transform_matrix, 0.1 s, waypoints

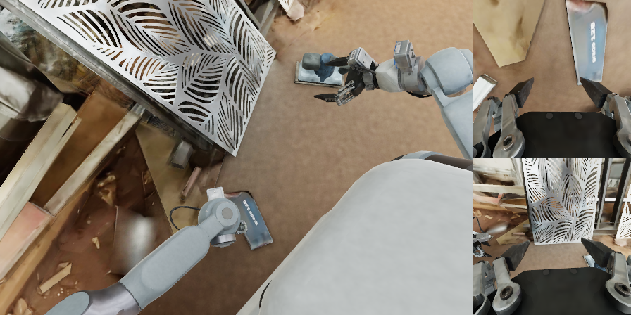R 302 -450 372, 74 31 -59, 38 -92 -1, 101. L 237 -11 81, -1 -1 -100, -58 -81 1, 89. Camera 127 53 1186, 22 -23 -95, -73 -69 0
right matrix: 0.548 0.383 0.744 0.302 0.221 -0.924 0.313 -0.450 0.807 -0.006 -0.591 0.372; gripper: 0.101
left matrix: 0.815 -0.579 -0.010 0.237 -0.579 -0.815 -0.006 -0.011 -0.005 0.011 -1.000 0.081; gripper: 0.089

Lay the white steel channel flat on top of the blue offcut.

left matrix: 0.726 -0.688 -0.004 0.251 -0.688 -0.726 -0.002 0.044 -0.001 0.004 -1.000 0.081; gripper: 0.082
